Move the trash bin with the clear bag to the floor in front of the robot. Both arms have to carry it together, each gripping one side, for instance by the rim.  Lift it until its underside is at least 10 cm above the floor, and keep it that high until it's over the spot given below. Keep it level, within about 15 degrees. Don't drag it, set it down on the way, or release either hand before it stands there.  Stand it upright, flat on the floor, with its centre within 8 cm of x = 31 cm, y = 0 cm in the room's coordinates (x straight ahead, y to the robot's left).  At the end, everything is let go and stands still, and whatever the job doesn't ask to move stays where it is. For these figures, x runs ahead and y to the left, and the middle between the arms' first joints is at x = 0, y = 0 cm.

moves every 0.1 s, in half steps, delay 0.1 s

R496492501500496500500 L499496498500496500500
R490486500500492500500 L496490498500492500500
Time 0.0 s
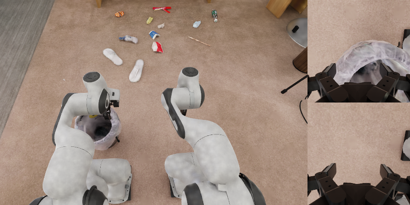C562 R541725357501600497507497400085e549637242 L437723352499600499506499400085e443637235

R469468497500476500500 L488478494500476500500
R451452493500462500500 L479466488497462499500
R432448489500454500500 L471458479497454499500
R420448487501450502500 L467456474497450499500
R414456484501450502500 L465460471499448498500
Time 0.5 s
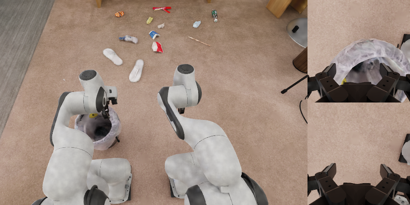C562 R533718358502600499527499404085e552637241 L432719351499600498525498403085e445638234

R410466482499448503500 L464466466499448498500
R407474482499448503500 L463474465499448498500
R407480482498448504500 L463478465498448497500
R405484483498450504500 L463484465498448497500
R405488486497450502500 L463486465498448497500
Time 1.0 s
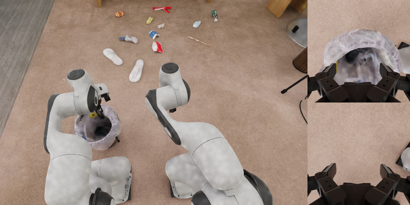C562 R516713356501600503556502417085e556637242 L424714347500600498554498416085e450639231

R404494488495450503500 L463490465498448497500
R402498492495448503500 L463492465499448496500
R400504496495448503500 L462494463499446496500
R398506500495448503500 L462496463499446496500
R395510503495448503500 L462498463500446493500
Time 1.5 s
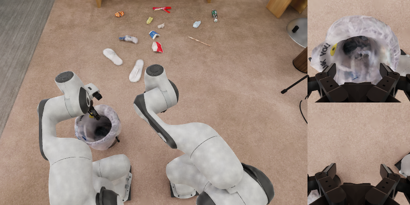C562 R500710353500600504579503438085e558636246 L415712342500600497578498437085e455640231

R395512503495448503500 L462502463500448493500
R395514503495450503500 L462504463500448493500
R395514503494450502500 L465506463501448494500
R393514501494450502500 L465508463501448494500
R392516502493448505500 L465512463501446494500
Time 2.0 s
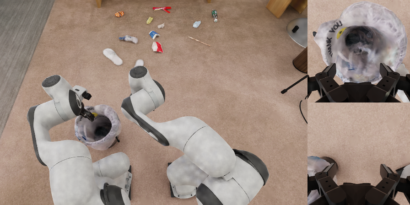C562 R482711351498600504594503466085e556633254 L405712337502600497593497464085e460641232

R391518500493448505500 L465514463501446494500
R393520501493448505500 L465516463503446493500
R392522499494450502500 L464518466503448493500
R392522499494450502500 L464520469504448495500
R392524499492450503500 L463522472504448495500
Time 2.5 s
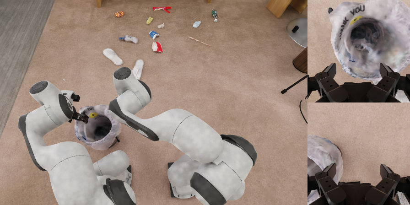C562 R465713350496600503600504497085e551630264 L397714331504600498600496495085e464641235

R392524499493448505500 L463524475504448495500
R421520501493464505500 L477520484504462495500
R426520503494466502500 L478522486504464495500
R432520501494468502500 L480522489504466495500
R432518501495468503500 L480522489502466496500
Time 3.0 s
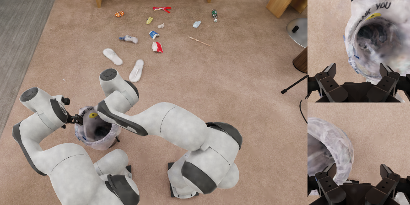C562 R451716349495600501598505521085e544629272 L390716326504600500598496520085e467641237

R446516499495476503500 L487520495502474496500
R451518500494480502500 L488520496502478496500
R457518501494480502500 L489520498504480495500
R460516501495482503500 L489520498504480495500
R460516501495484503500 L492520498504480495500
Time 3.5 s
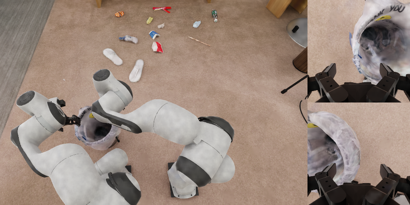C562 R445717349494600500594505533085e541630276 L387717325504600501595496532085e468640238

R463516499495484503500 L492520498501482494500
R463516499496486501500 L493520500501484494500
R464516498496486501500 L493518500501484494500
R466514500496486501500 L493518500502484496500
R472514502496488501500 L494516502502488496500
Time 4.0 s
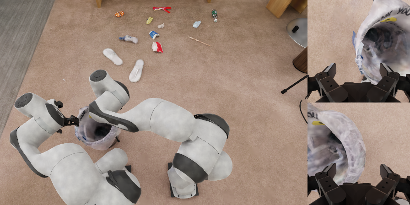C562 R441718348494600499592506540085e538630279 L385718324504600501592496539085e468640239

R478512503497492502500 L498514504504492495500
R483510504497494502500 L501514504504494495500
R487510502 L502514503502494496500
R487510502 L502514503502494496500
R487510502 L502512503502496496500
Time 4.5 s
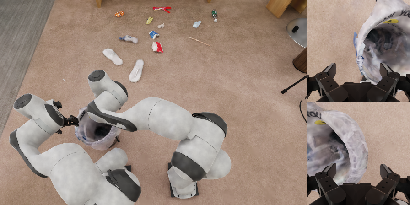C562 R439719349494600499591506542085e537630280 L385719324505600502591495541085e468640240

R488508501 L499508503
R490506500 L498504501
R493504500
R496500501
R499498498
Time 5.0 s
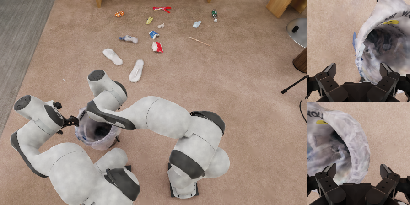C562 R438720349493600497590507543085e536630281 L385720324506600503590493542085e467639240

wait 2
R503498498
R503498498
R503498498
R503498498
R503498498
R503498498
R503514498 L501512502
R503528501 L502526503
R502554499 L505554504
R500580500 L508578504
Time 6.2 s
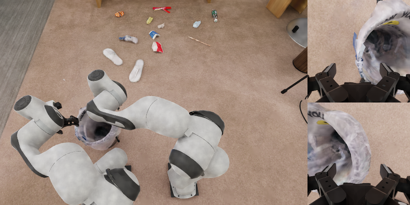C562 R438721349493600497590508543085e535630282 L385721324506600504590493542085e467639241

R498598501 L512596504
R497606499 L512602504
R496588501 L512586504
R498568501 L511566505
R499542503 L508542504
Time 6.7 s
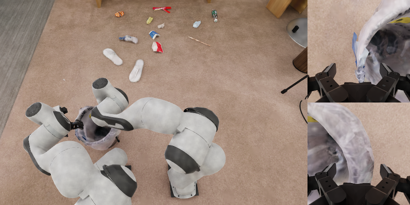C562 R437737349493600496590508543085e532631285 L386737324506600503590493543085e465638243

R499526503 L508524504
R501514502 L508514504
R501512502 L508510504
R503512501502500499460 L508510504500502500460
R504512502502500499460 L508510504500502500460
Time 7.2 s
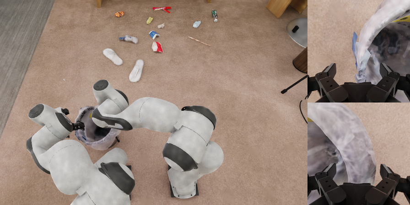C562 R437738349493600496590508543083e531632286 L386739324506600503590493543083e464637244

R504512502502500499460 L508508504499502498460
R504512502502500499460 L508506504499502498460
R504510502502500499460 L505504504500502500460
R502508503502500499460 L502502503498502501460
R502506503502500499474 L498500501500500500473
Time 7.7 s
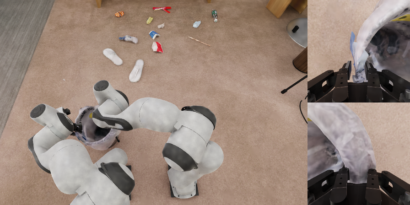C562 R437739348493600496590508543011e531632286 L387740325506600503590493542012e464637244

R499502503502500499489 L498500501500500500488
R497502499502500499493 L499500498498500501494
R497502499502500499493 L499500498498500501494
R497502499502500499493 L499500498498500501494
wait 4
R497486499 L499484498
R497470499 L499468498
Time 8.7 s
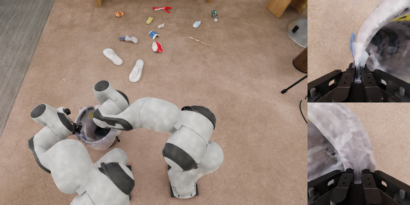C562 R437740349493600497590508543007e531631286 L387740325506600503590493542006e464637244

R497440499 L499438498
R499412498 L499408498
R501372497 L501370497
R502344496 L504344495
R505344494 L507342493
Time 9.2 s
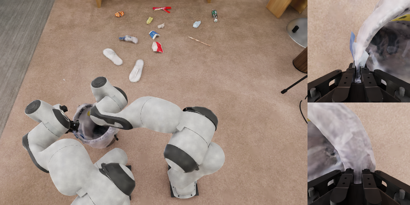C562 R436728350493600497590507543007e533631284 L385728326507600503590492542006e465637243

R507354493 L510352490
R507376493 L512376489
R507394493 L512394489
R507428493 L512428489
R507452493 L510452490
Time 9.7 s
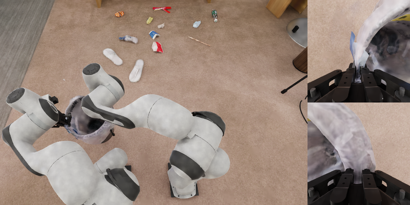C562 R436708350493600498590507543007e536630281 L385708326506600504590493542006e467639240

R509470492 L512472489
R509478492 L511480488
R509480492 L511480488
R509480492 L511480488
R507480493 L510480490
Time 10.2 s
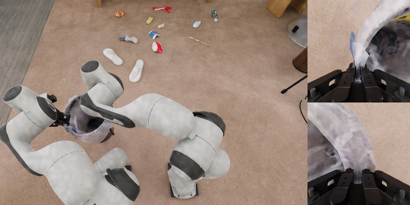C562 R436706350494600497590507543007e537630280 L386706326507600503590493542006e467639240

R505482494 L507484493
R503488493 L504488492
R501494494 L501496494
R499500496 L499502496
R498502497 L499504498
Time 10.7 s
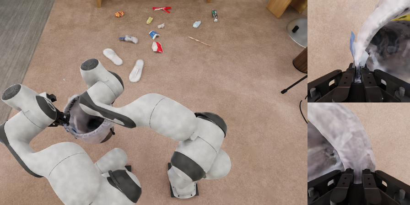C562 R437704349494600498590507542007e537630280 L387704325506600503590493543006e468640239

R498504497 L499506498
R498504497 L497506499
R498504497 L497506499
R498504497 L497506499
R498504497 L497506499
R498504497 L497506499
R497502499 L497506499
L498504501
hold
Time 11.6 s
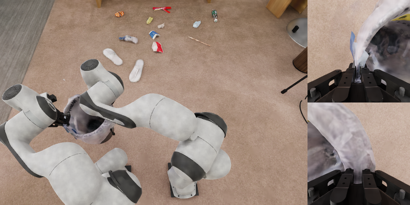C562 R437704349494600497590507542007e537630280 L387704325506600502590494543006e469640239

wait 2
R506498501 L506502505
R514498503 L513502508502502499494
R538498505500504500493 L535500515502504499494
R562498508500506500493 L556500522502508499494
R589496509501510502493 L581498529502510499494
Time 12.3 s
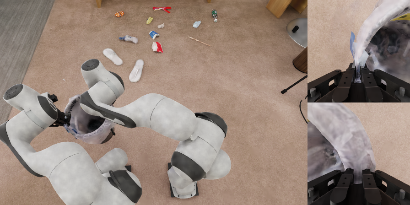C562 R439705349494600496590507542007e539630278 L388705326505600501591495541006e469641239

R609494510501510502493 L599496531503510498494
R618492506503512501493 L610496528505508497494
R619492503503512501493 L612494525507508495494
R618492501503512501493 L611496523507508495494
R615494498503512501493 L610496521505508497494
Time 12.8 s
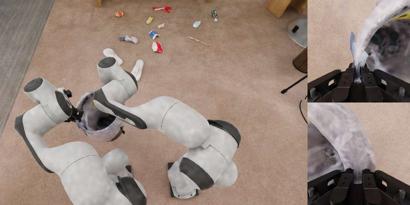C562 R456705352494600497593507537007e546630271 L404705332505600500594496535006e471644235

R615494498501512502493 L610498521504508495494
R615494498501512502493 L610498521504508495494
R615494498500512500493 L610498521504508495494
R614494496502512499493 L610498521504508495494
R614494496502512499493 L610498521504508495494
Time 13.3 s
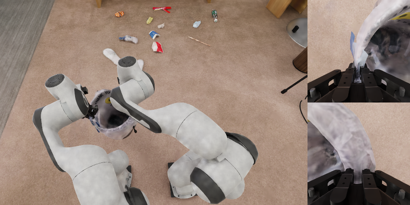C562 R474705353492600497595508530007e554631262 L421705336504600500596496529007e473647230

R616492495503512498493 L610498521504508495494
R616492495503510498493 L611496523504508492493
R618494494504510495493 L612496522504508492493
R618494494504510495493 L612494522504508492493
R618494494502510496493 L612492522503508493493
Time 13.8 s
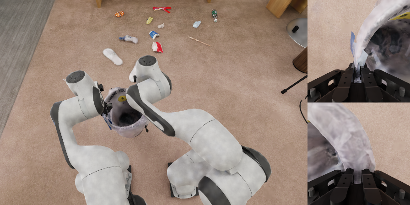C562 R492705354491600497597509524007e560634254 L438706340504600500597496523007e472649227

R617494497502510496493 L612494522503508493493
R615496498502508496493 L614494521503506493493
R608514501502506496493 L606512519503502493493
R599532502505504497493 L599530516503500493493
R575556499 L575556514503500493493
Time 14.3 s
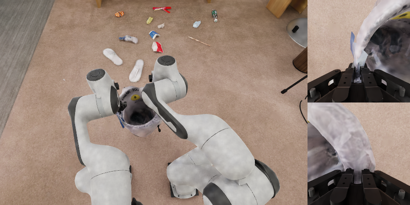C562 R511708355491600497598509520007e564636248 L457708343504600500598496519007e472650225

R555576498505502497493 L554576511503500493493
R535590495504502495493 L535590508503498493493
R525594495504500495493 L525596505502498492493
R519592496504500495493 L521596505502498492493
R520584501504500495493 L521586505502498492493
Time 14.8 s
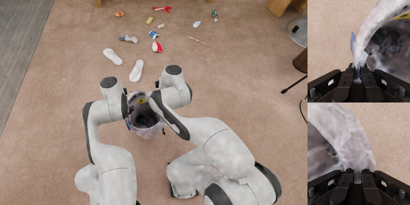C562 R514723355490599498598510519007e564637247 L460723343503600500598497519007e472650224

R519566504503498493493 L520568508502500492493
R519556506503498493493 L521558510502500492493
R520546508501498494493 L522548511502500492493
R520540508501498494493 L521542512502500492493
R520536508501498494493 L521536512500500490493
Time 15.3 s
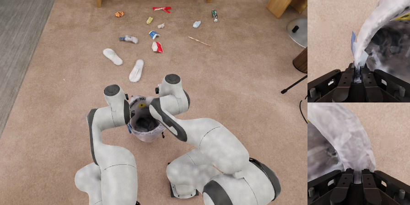C562 R515734354490599498598510519007e563636249 L460734343502600500598498519007e472650225

R520530508501498494493 L520532511500500490493
R517522507501498494493 L520524511502500492493
R517518507501498494493 L520520511502500492493e497490514
R517516507501498494493 L520516511502500492493
R517514507501500494493 L520514511503500491493
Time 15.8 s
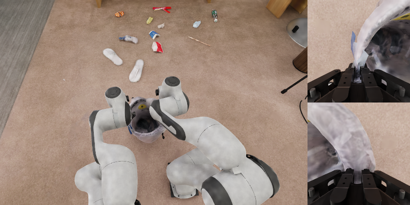C562 R515738354490600498598510519007e563635251 L460738343503600500598497519007e471649226

R517512507 L518514512503500491493
R517512507 L518512512502502492493
R516510506 L518510512502502492493
R516510506 L516510513502502492493
R515510507 L516510513502502492493
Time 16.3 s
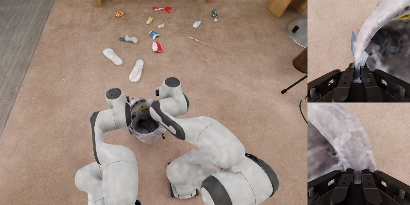C562 R515739354490600498598510519007e562635251 L460739343503600500598497519007e472649226

R515510507 L516510513502502492493
R516510506 L517510510502500492493e507494514
R516510506 L517510510502500492493e507494514
R516510506 L517510510502500492493
R516510506 L517510510502500492493
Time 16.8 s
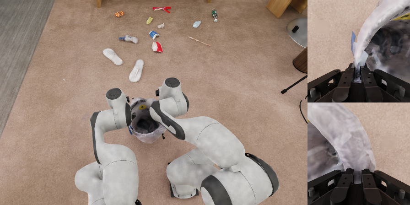C562 R515739354490600498598510519007e562635252 L460740343503600500598497519007e472649226

R516510506 L517510510502500492493
R516510506 L517510510502500492493
R516510506 L517510510502500492493
R513510505 L516510509502500492493
R509510503 L511510505500500493493
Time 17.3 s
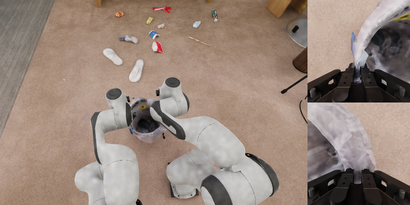C562 R516739355491600499598509519007e562635252 L461740344504600502598496519007e472649227

R507510500 L508508504498500494493
R504510499 L506508501498500494494
R504510499 L506508501
R504510499 L506508501
R504510499 L506508501
R504510499 L506508501
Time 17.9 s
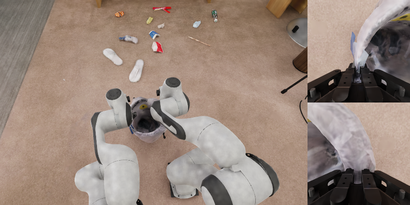C562 R517739355491600499598509519007e563635252 L462740344505600502598495519006e473649227

R503510498 L506508501
R503510498 L504508499
R503510498 L504508499
R503510498 L504508499
R503510498 L504508499
R503510498499500498525 L504508499498500497525
R503510498499500498525 L504508499498500497525
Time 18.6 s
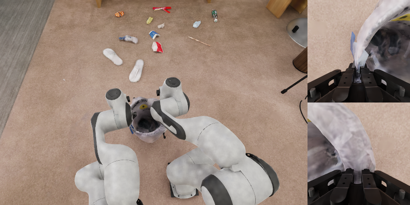C562 R517739355492600499598508520007e562635252 L462740344505600502598494519006e473649227

R503510498499500498525 L504508499498500497525
R497502499498502501513 L502502503499500496514
R494492502 L502494506
R492484503 L500490507
R495466503 L499472506
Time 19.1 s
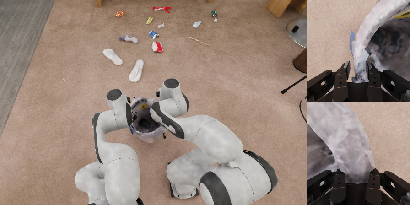C562 R518742355494600498598506521032e562634253 L462742344506600501598494519032e473648228

R497450502 L498456504
R499424498501502504523 L497428502499500498523
R503404493499502503523 L495408496498500501523e517522479
R505390489499502503540 L488392494498500504540e520528476
R505384487499502503538 L483386490500500507539
